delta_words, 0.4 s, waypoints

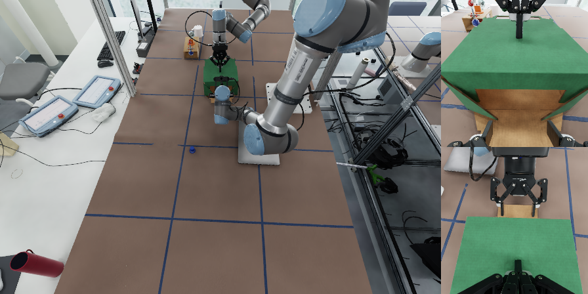R -7 884 1219, 1 94 -34, -100 0 -4, 0. L -1 981 1088, -2 71 71, 100 0 3, 88. Camera 1013, 0 82 58, 100 1 0

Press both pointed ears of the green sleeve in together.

R right 0 L left 1 down 1 away 27 tipaway 0 close 1
